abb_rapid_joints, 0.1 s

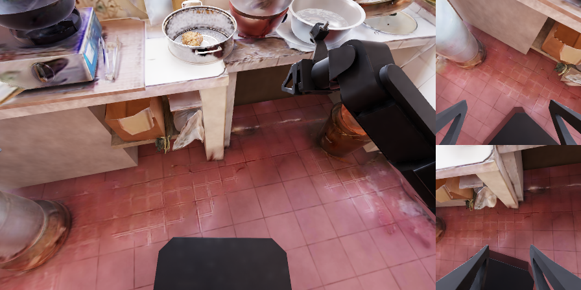R joints -34 31 36 -106 -48 -31 76, 597 -165 167, 48 30 -82, 23 -95 -21, 49. L joints -25 -54 19 128 35 61 -84, 363 499 190, 39 37 -85, 68 -73 0, 99. Torso joints 60. Base. Camera 217 26 520, 50 0 -86, 1 -100 0
T_ROB_R: MoveAbsJ [-33.9,31.4,36.1,-105.9,-48.2,-31.3,76.4], vmax, fine, tool0;
T_ROB_R: g_MoveTo 49.1;
T_ROB_L: MoveAbsJ [-25.0,-54.2,19.4,128.4,34.8,61.5,-84.2], vmax, fine, tool0;
T_ROB_L: g_MoveTo 98.9;
Set_torso [60.0];
Set_base [0.0,0.0,0.0];

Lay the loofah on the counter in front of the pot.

T_ROB_R: g_MoveTo 49.8;
Set_base [9.1,-3.8,-0.2];
